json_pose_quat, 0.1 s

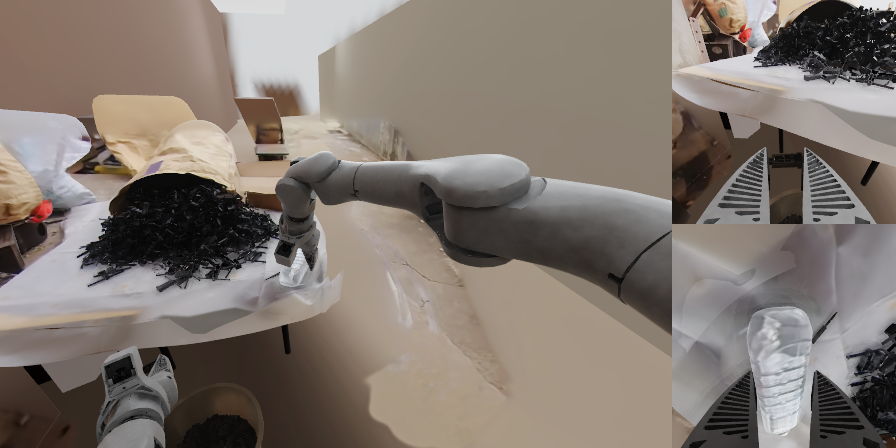R 694 142 27, 47 12 -87, 22 94 25, 76. L 395 426 -33, 72 53 -45, 59 -81 -1, 44. Base. Camera 32 21 490, 89 1 -46, 1 -100 -1
{"right": {"position": [0.694, 0.142, 0.027], "rotation": [0.231, 0.136, 0.958, 0.098], "gripper": 0.076}, "left": {"position": [0.395, 0.426, -0.033], "rotation": [0.168, -0.810, -0.261, -0.498], "gripper": 0.044}, "base": [0.000, 0.000, 0.000]}

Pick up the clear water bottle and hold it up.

{"right": {"position": [0.695, 0.141, 0.027], "rotation": [0.232, 0.138, 0.958, 0.097], "gripper": 0.057}, "left": {"position": [0.390, 0.417, -0.090], "rotation": [0.168, -0.831, -0.254, -0.466], "gripper": 0.034}}
